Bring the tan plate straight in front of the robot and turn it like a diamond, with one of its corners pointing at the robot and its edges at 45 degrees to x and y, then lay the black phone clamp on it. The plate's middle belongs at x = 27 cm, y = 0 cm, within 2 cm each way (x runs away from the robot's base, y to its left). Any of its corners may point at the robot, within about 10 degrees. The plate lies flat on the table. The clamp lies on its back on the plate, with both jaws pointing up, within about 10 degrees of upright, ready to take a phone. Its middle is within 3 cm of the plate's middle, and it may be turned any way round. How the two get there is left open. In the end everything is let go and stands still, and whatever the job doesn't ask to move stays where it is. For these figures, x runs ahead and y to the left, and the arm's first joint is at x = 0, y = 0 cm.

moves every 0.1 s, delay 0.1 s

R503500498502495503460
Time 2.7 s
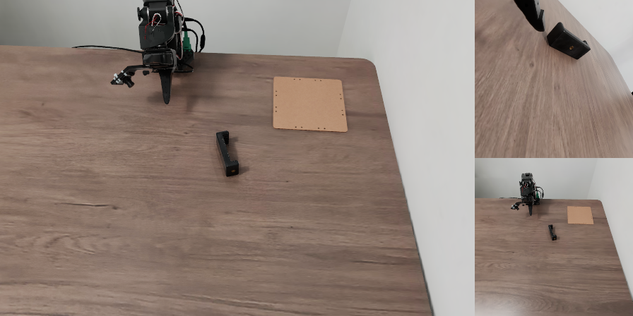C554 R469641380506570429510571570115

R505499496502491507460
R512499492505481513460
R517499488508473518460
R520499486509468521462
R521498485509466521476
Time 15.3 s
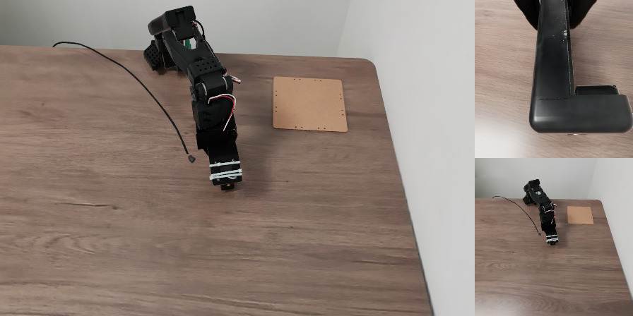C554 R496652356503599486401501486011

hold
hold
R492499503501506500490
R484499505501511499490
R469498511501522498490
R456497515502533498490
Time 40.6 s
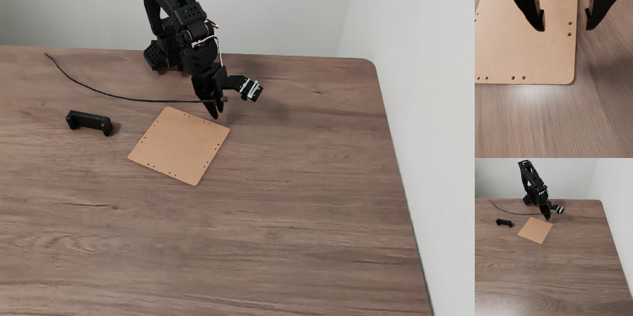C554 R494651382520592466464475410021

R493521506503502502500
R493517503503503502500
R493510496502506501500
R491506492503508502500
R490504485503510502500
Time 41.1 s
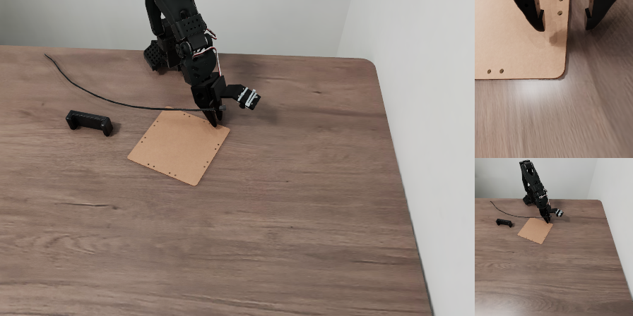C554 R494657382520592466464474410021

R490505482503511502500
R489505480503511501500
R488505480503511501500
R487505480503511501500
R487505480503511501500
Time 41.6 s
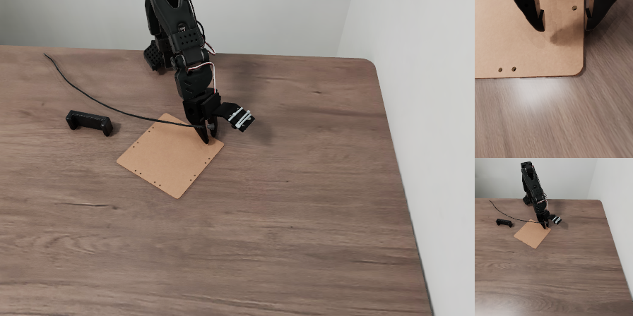C554 R490657370515591462450474418021

R486505480503510501500
R485505481503510501500
R491503490503506501500
R496502499503502501500
R500499503503500501500
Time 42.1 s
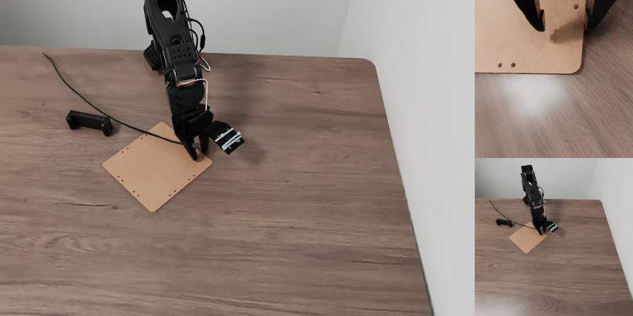C554 R486657362510592461441474424021

R502497504
R501498503
hold
hold
hold
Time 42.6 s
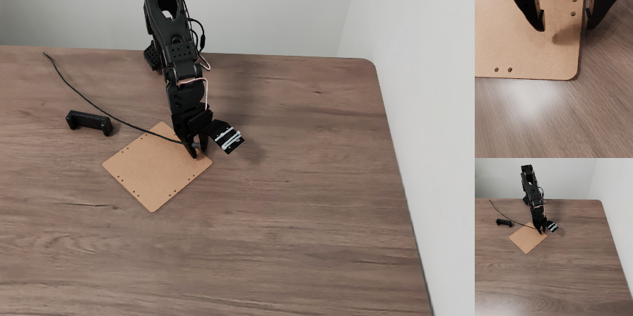C554 R485656363509593464441476423021

hold
hold
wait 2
R500496501500500500515
R500490500500499500515
R493484501501505500510
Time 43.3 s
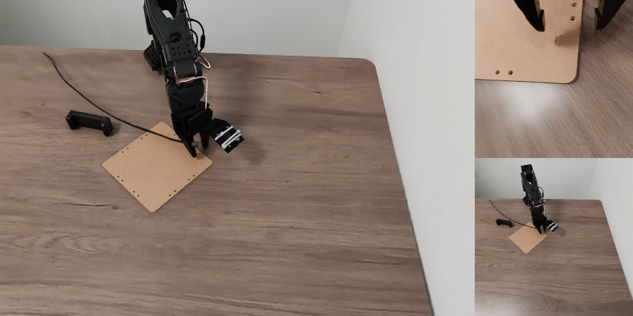C554 R485655363509593465441477423030

R486479502502510499500
R470480505504522498500
R456483507507533497500
R450487510508538497500
R449489511508539496500
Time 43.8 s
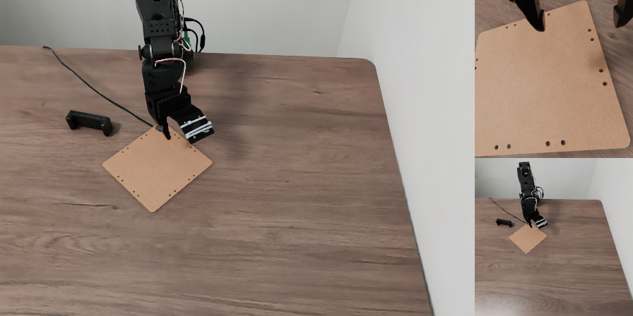C554 R472646366501596472418484444035

R449492511507540496500
R450494509506541496500
R454495509506538496500
R457496509506535496500
R470498506504525497500
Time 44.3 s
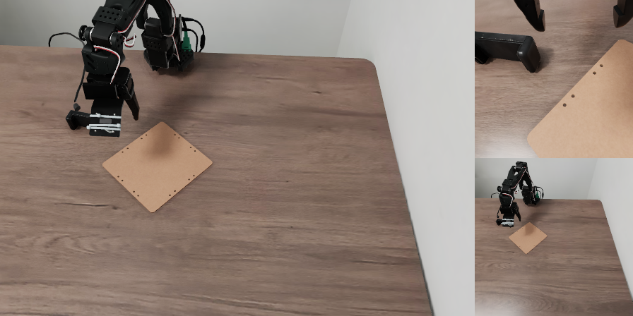C554 R448642373493599487401495508035

R479499504502517498500
R490501502502508499500
R496502501501503499500
R499502500
hold
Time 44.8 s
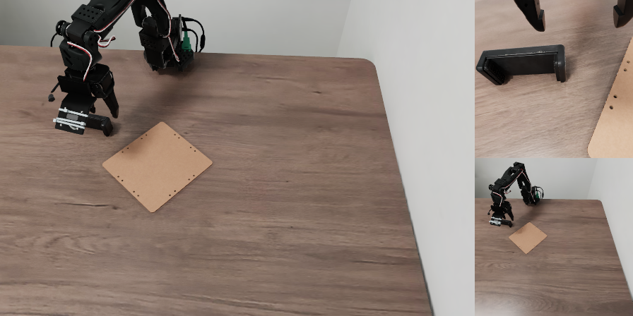C554 R441641374494599491404496527035

hold
hold
hold
hold
hold
R497505501506501497500
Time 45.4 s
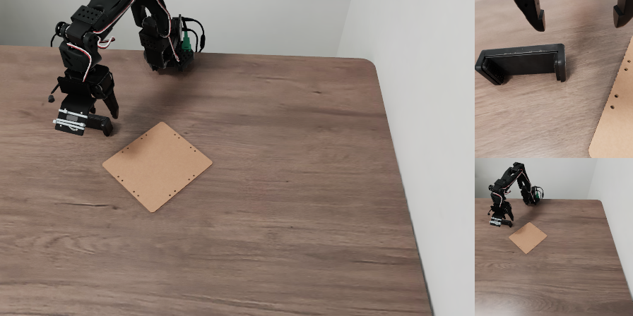C554 R441642374494599491404496528035

R496511502512501494500
R495519502516501491500
R495524502518500490500
R498523502511499494500
R502520502504498498500
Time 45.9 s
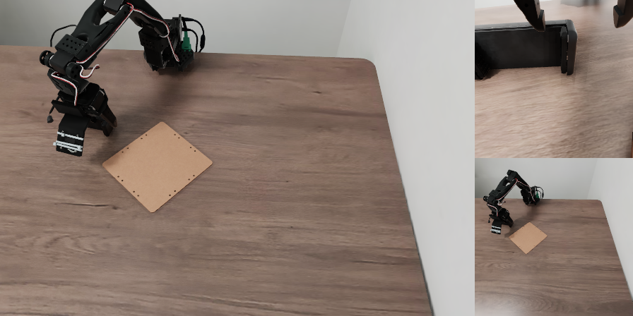C554 R439650375507599515405502532035

R504513502
R506508503502497499500
R504503501
R502501500
R502501500
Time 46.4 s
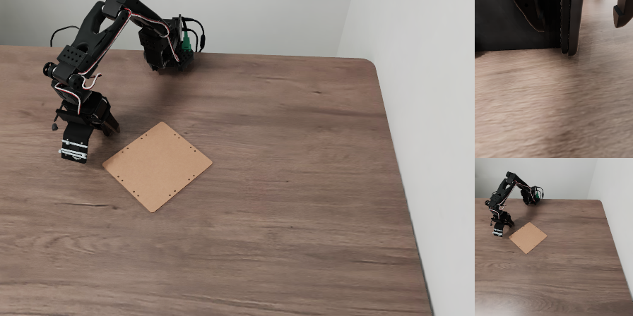C554 R439654376508598517405502532035

R502501500
hold
hold
hold
hold
hold
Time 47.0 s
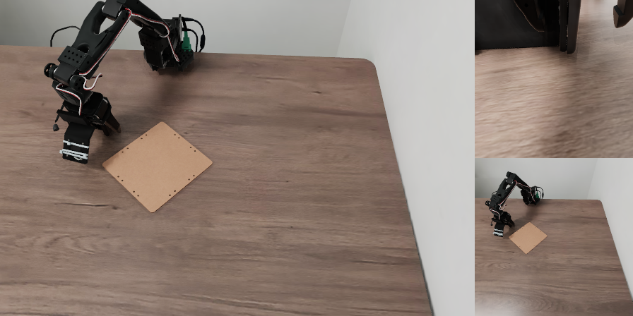C554 R440654376508598517405502531035

hold
R500500500500499500464
R500500499500499500464
R500500500500500500477
R499499500499500500491
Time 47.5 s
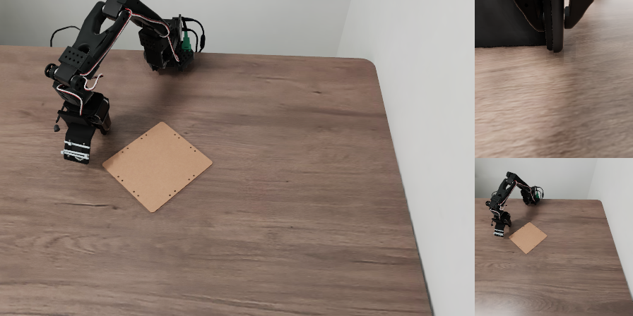C554 R440655376508598518405502530010

R500500500500500500491
R500500500500500500491
R500496500
R500493500
R500488499
R500483499
R498487497
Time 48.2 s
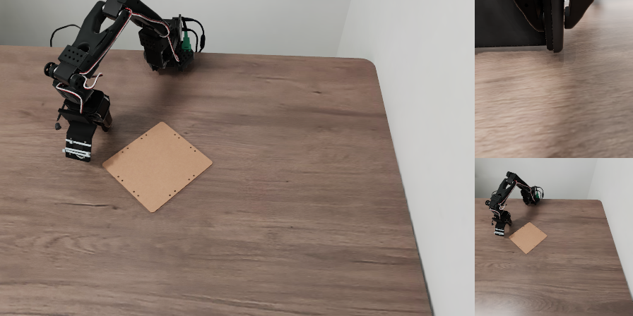C554 R441653377510597520405503531010

R499494497
R499497498
R499497498
R499497499
R499498499
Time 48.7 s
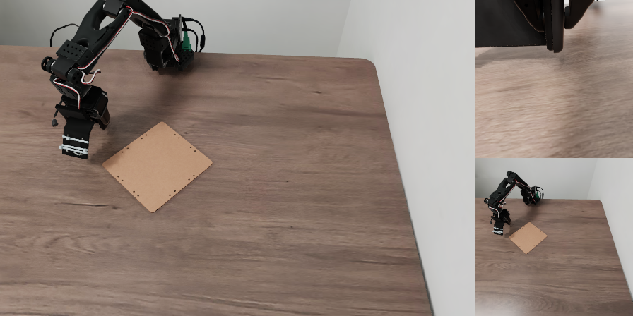C554 R440651377509598519405503530010

hold
hold
R505497497494498503491
R510495494488496506491
R522493490478492510491
R530491488469490512491
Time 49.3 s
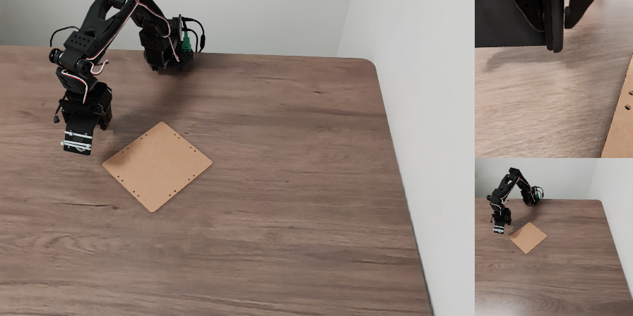C554 R443648374500600504403499524010

R534491487465490510491
R534495488464490506491
R535499488463489503491
R535503488462488500491
R535508489464489496491
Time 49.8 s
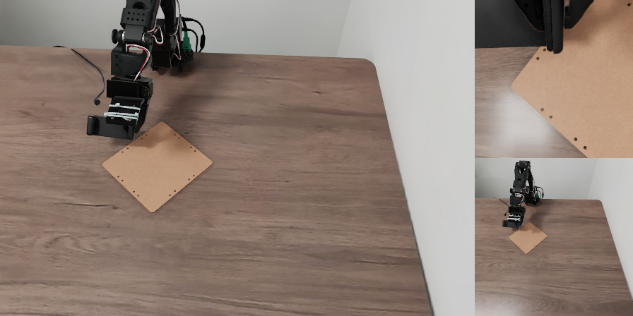C554 R459644364491578438400493506010

R532511491469490494491
R521512498482493495491
R520516499484493494491
R524517494477492491491
R520520497483493493491
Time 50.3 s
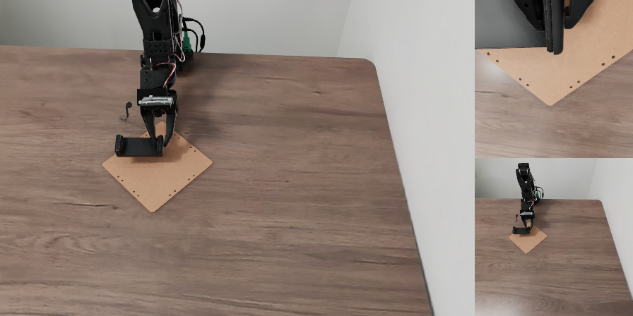C554 R470646359505541409400499494010

R514517497487495494491
R506514500496498497491
R501507500
R501502501
hold
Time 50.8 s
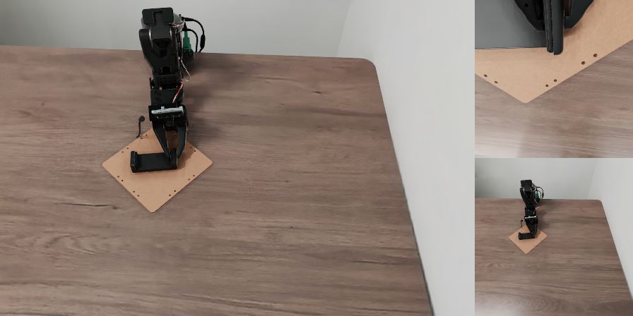C554 R476653357513524404401503487010

hold
hold
R500501500500500499525
R499501500501501499525
R498498501501501499520
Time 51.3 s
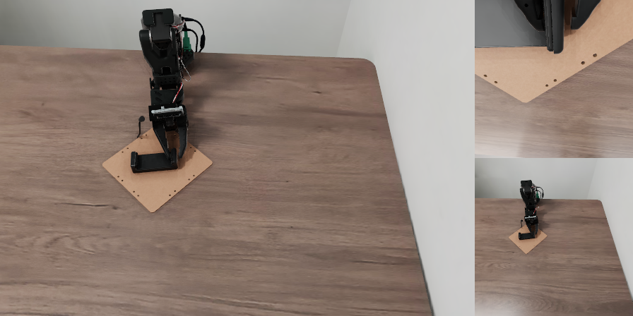C554 R476653358514523404401503487013

R496495502501502500505
R496485506503502500500
R496477510507502501500
R496473513512502502500
R497483511510501502500
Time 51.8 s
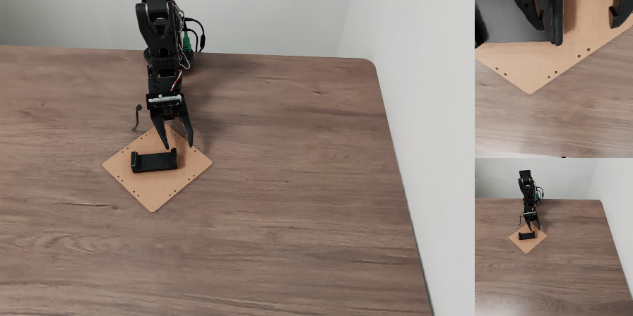C554 R476646359513528405401504488033

R497481512511501502500
R497486511509501502500
R497486509508501502500
R497490509509501502500
R498492504504501501500
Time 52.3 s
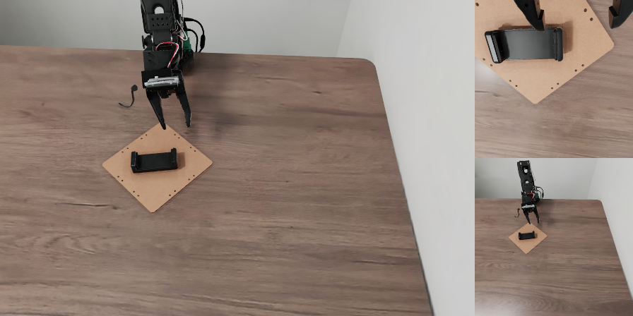C554 R475639364511546412401504489033

R499496500
hold
hold
hold
hold
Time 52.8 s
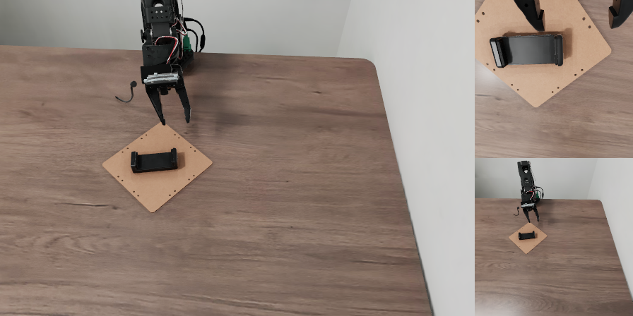C554 R475637365511548413401504490033

hold
hold
hold
hold
hold
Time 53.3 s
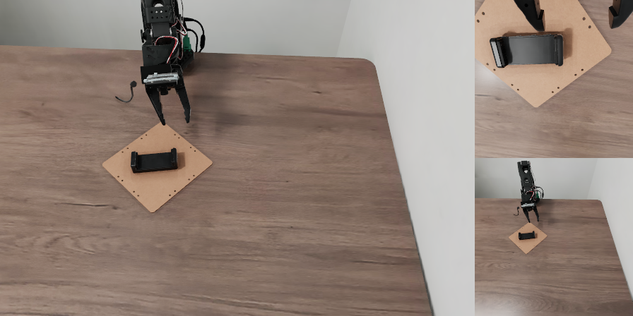C554 R475637365511548413401504490033

hold
hold
hold
hold
hold
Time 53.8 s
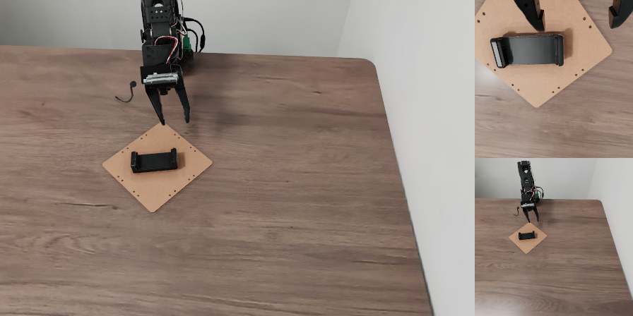C554 R475637365511548413401504490033

done
